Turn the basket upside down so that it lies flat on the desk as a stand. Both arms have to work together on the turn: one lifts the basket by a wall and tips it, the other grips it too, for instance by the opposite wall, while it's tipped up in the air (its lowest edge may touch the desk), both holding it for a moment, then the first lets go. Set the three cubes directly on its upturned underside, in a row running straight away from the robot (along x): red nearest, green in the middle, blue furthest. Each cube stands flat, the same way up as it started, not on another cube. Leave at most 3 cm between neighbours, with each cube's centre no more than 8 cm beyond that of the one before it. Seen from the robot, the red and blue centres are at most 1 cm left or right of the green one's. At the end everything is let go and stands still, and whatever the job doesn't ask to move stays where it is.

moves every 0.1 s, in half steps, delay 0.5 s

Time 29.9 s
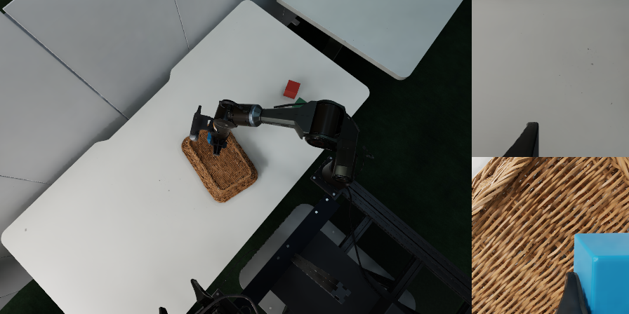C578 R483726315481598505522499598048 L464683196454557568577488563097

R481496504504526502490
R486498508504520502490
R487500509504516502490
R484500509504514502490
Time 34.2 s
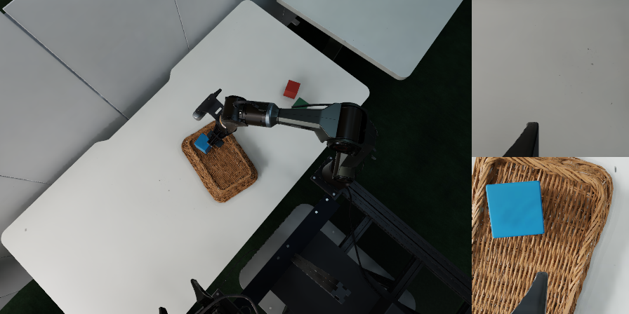C578 R495708318486598517563496577084 L464683196454557568577488563097

R571512526
R571516526500496503500
R570518528
R570520528
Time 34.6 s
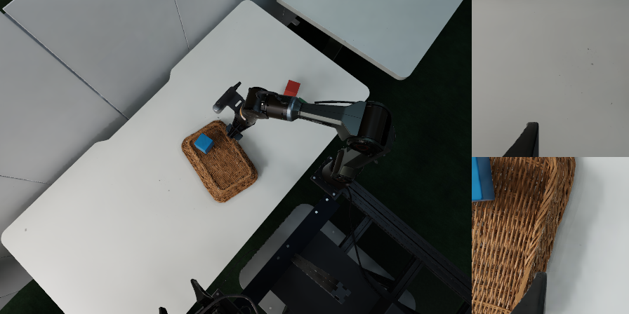C578 R509708323487598517563495577084 L464683196454557568577488563097

R570520528
R570520528
R567522528
R567522528501496504500
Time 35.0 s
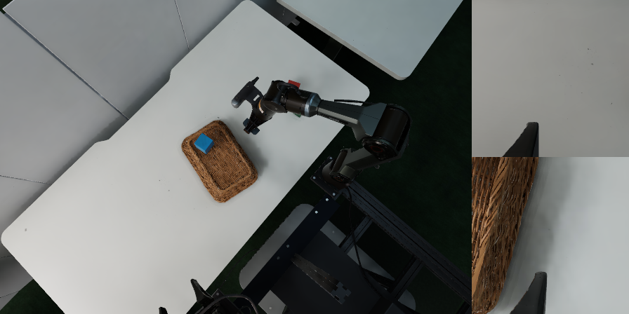C578 R522712329487598517563495578084 L464683196454557568577488563097

R567524528503496503500
R566524529
R566524529
R566524529
